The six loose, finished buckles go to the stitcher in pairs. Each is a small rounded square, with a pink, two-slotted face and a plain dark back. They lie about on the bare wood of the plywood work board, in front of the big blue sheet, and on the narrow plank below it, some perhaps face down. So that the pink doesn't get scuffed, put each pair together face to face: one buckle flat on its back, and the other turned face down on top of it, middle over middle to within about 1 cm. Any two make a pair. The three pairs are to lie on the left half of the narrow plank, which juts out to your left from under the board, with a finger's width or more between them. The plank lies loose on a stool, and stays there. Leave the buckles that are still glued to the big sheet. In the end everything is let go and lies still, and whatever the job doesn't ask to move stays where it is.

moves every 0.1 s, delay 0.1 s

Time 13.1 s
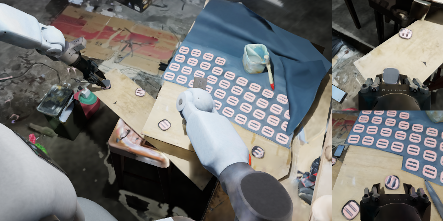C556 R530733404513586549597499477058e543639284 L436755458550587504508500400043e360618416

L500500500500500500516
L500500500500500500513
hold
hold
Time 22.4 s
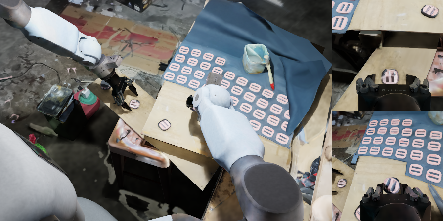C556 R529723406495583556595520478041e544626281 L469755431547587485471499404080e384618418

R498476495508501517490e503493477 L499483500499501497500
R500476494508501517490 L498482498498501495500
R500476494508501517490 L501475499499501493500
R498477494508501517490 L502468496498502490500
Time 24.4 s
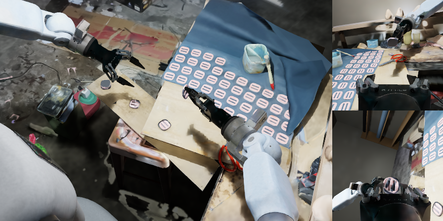C556 R518690395441517579533594504041e546633259 L481694415585538463458507410080e351611412

R498485497505500510490e500498503 L511472486497502490500
R496487496505500510490 L513469484497502489500
R500491498503501507490 L508480489498502493500
R498492497503500508490 L510481488498502493500
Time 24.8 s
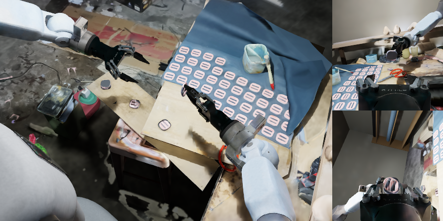C556 R517685394440504580520598510041e546634260 L485683410588525459456510411080e351613412

R496485496505500511490 L514475486497502491500
R496486495505500511490 L516472482497503490500e501512503
R495484496505500512490e500504503 L519475482497503489500e504515505
R494483496506500514490e500505504 L521477481497502489500
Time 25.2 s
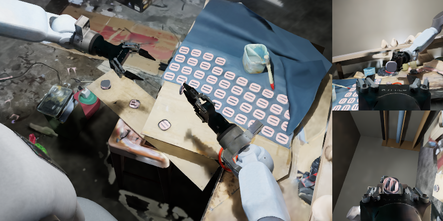C556 R515680393441490580505599516041e546637260 L491674404589513456454512412080e352615413

R493488496505500511490 L519483484498502492500
R493488497505500511490 L520487484498502492500
R493484498505500512490 L522492487497502492500e516521508
R493487499505500511490 L520496488497502493500e513526507
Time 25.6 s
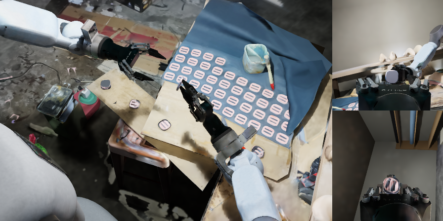C556 R512673392444472578486596525041e546640261 L500666396588498452453516413080e358619416

R496492499503500506490 L511498496498500496500
R496493502502500506490 L509500496
R496490503504501508490 L511499496
R494491503504500508490 L512499493e501515501
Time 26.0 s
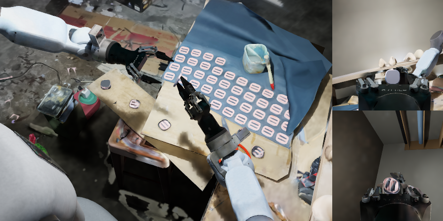C556 R510670392448463577477593528041e545642263 L504666395588494452454516413080e361625417

R495493502503500506490 L509500495e497519501
R498493502503500505490 L507499498
R499496501e498510497 L504499499
Re499508494 L503500499
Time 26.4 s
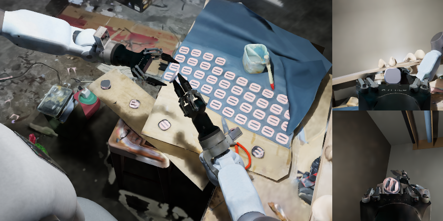C556 R508667393451456575468589532041e545646265 L508665392587494452453516413080e362629417

R503499500 L504500499e498511500
L505500498e498514500
L505499500
L505500499
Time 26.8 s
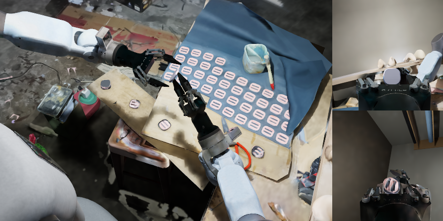C556 R508667393451455575468589532041e545647264 L509665391587494452453516413080e362632417

L503501499
hold
Le498506499
Le498506499
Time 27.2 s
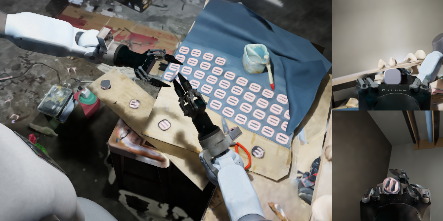C556 R508667393451455575468589532041e545647264 L510665391587494452453516413080e362632417

hold
hold
hold
L499501499500500500460
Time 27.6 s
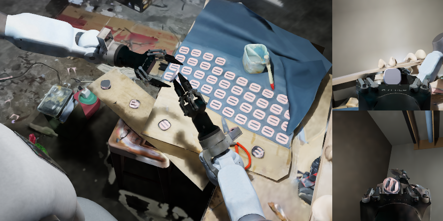C556 R508667393451455575468589532041e545647264 L510665391588494452453516413080e362633417

L498502497500500500460
L498502497500500500460
L499501498500500500476
L499501499500500500485
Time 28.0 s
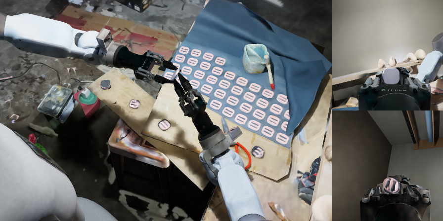C556 R508667393451455575468589532041e545647264 L510665391588494452454516413043e361633417

L499501499500500500485
L499501499500501500485
hold
hold
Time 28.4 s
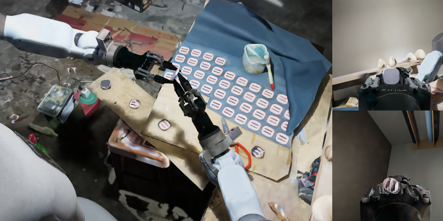C556 R508667393451456575469589532041e545647264 L510666391588494452454516413042e361633417

hold
hold
R500500500500500500518
R500500500500500500518
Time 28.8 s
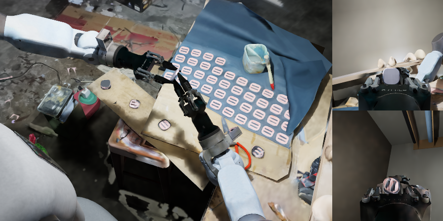C556 R508667393451456575469589532043e545647264 L509666390587494452453516413042e361634417

R500500500500500500514
hold
hold
hold
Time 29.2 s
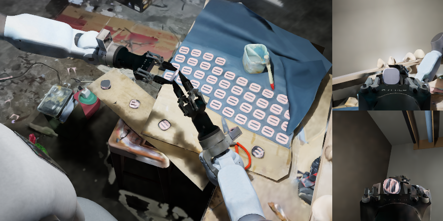C556 R508667393451456575469589532057e545647263 L509666390587494451453516413042e361634417

hold
R506505490 L495500504
R512511481 L490500506
R511514486495501493500 L490501507501499501490
R505510494490502486500 L492501505
R504501495490502483500e501477470 L489503506501499504490
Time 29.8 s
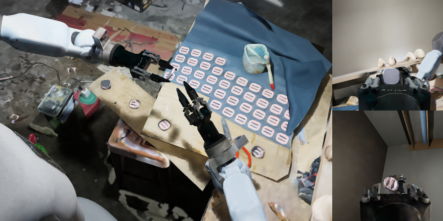C556 R513672388449466579478594526057e545644257 L506666393588495452453516413042e357633416

R503501493491501484500e499479471 L484507509501498506490
R506504492491501484500 L481511513502498507490e478499493
R508506492491501483500 L479517513502498509490e478499492
R510508492491501484500 L480520516502497510490
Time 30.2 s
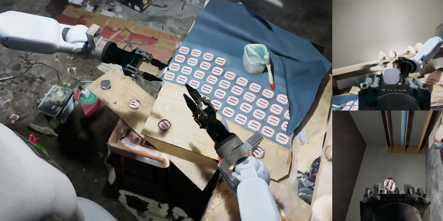C556 R517675385446492584503599512057e544636246 L499672398589506455454513412042e351632414

R510509492491501486500 L480523515503498510490
R506506495494500490500 L486517511502499507490
R507507495495500491500 L487519512502498508490
R510511494493501488500 L486526515503497510490
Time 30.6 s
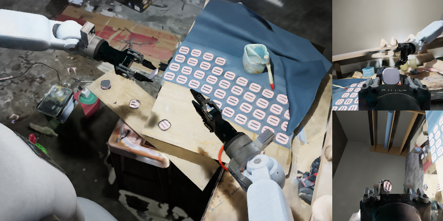C556 R521678383447508584518598502057e543631240 L493679402589517457455511411042e346631412

R511509494493501489500 L486524515502497509490
R510508494494500490500 L487525514502498509490
R512512493493501489500 L486528515503498510490
R513511494493501489500e498487495 L486529516503497510490
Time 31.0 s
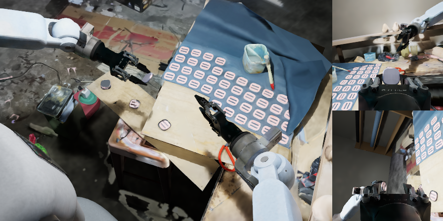C556 R527684380452527584535593490057e542627237 L487692409586532461457508410042e344630411

R512511494494500489500e498486498 L487529516503497510490
R514513494493501488500 L488531516503497511490
R515514494493501488500 L488531516503497511490
R507506496496500493500 L493518509501498506490
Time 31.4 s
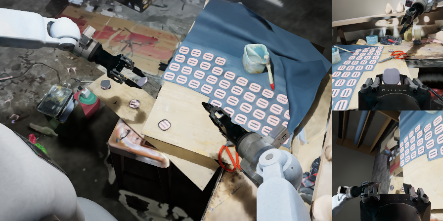C556 R534689377459543581549585480057e541623235 L482705415581547466459505409042e344630411

R508508496496500494500 L493519510501498506490
R514513494494501491500 L491528513502497509490
R518515493493501489500e499488502 L489533514503497511490
R510507496496500493500e499488503 L493520508502498507490
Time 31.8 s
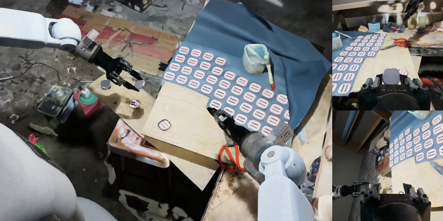C556 R539694375466553578558577473057e541621235 L478715419577557470462503408042e346629412

R511509496496501492500 L494520508502498507490
R517515494494501489500 L491529512502498509490
R517516494493501489500 L490532513503498510490
R520517494493501489500 L490534514503497511490
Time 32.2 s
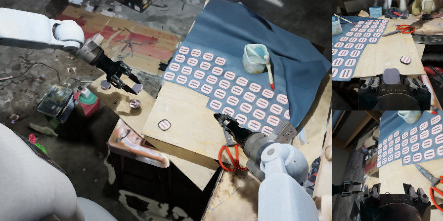C556 R545699372475563573567566466057e541618236 L476725423570566474464502407042e349630414

R523519493493501488500e501488509 L491535512502497511490
R521517494493501489500e501487510 L491531510502497509490
R523518493492501488500 L491530510502498509490
R526521493492501486500 L491532510502498510490e520498506
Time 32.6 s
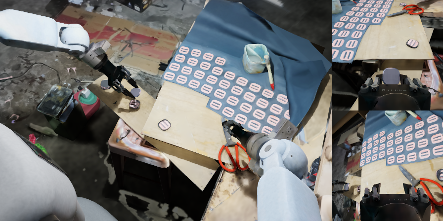C556 R554707369487574566576550459057e541615239 L473737428561576479467500406042e355630416

R522518494494501489500 L493527508502498508490e518498505
R521518495494501490500 L493523507502498508490
R526523493492502488500e502491518 L495522508502498508490
R522522493493501489500e501490518 L496520506502498506490
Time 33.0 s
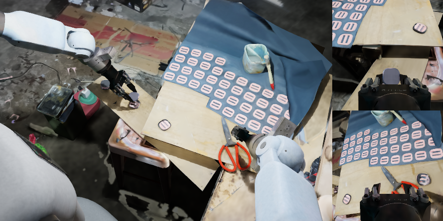C556 R564715367501581558582532453057e542613244 L471747431553583483469500405042e362630417

R522521493493501489500 L495519504501498505490
R525522494493501489500 L496517502501499504490
R522522495493501490500 L498515501501499504490
R514515495496501494500 L497510501
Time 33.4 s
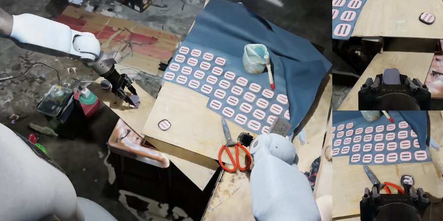C556 R572722365513585551585517450057e543611251 L470753432549586485471500404042e366632418

R509513498497500495500 L498506501
R511515498496500494500 L498504501
R509515498496500495500 L499504500
R508511498497501496500 L499503500
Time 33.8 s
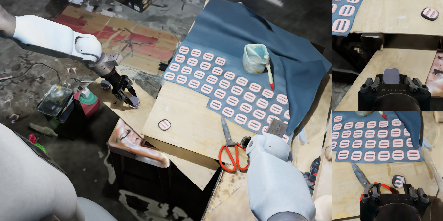C556 R576727364520586547585508449057e544612255 L470755432547587485471499404042e367632418

R507509498498501496500 L499503500
R505508499498500497500 L499502500
R504508498498500498500e500498509 L499502500
R504506498498500498500 L499502500
